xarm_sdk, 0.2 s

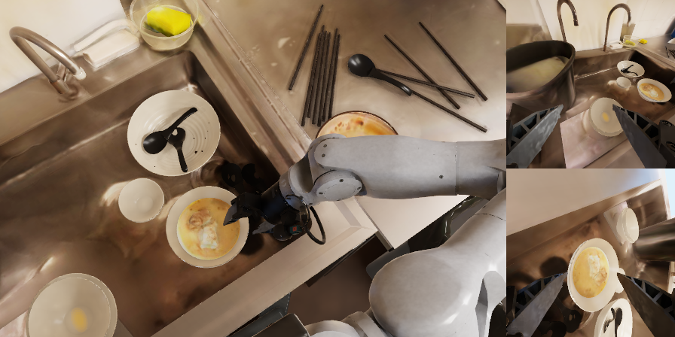R 275 -96 141, 11 69 -71, 46 60 66, 75. L 249 405 327, 75 -29 -60, -37 -93 -1, 78. Camera 87 -9 1111, 28 -16 -95, -51 -86 0
right.set_servo_cartesian([274.7, -95.8, 141.0, 137.4, -14.3, 155.6])
right.set_gripper_position(814)
left.set_servo_cartesian([248.8, 404.7, 327.1, -179.5, -53.0, -21.8])
left.set_gripper_position(850)

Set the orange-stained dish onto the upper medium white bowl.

right.set_servo_cartesian([273.9, -98.1, 181.9, 137.0, -13.9, 155.4])
right.set_gripper_position(822)
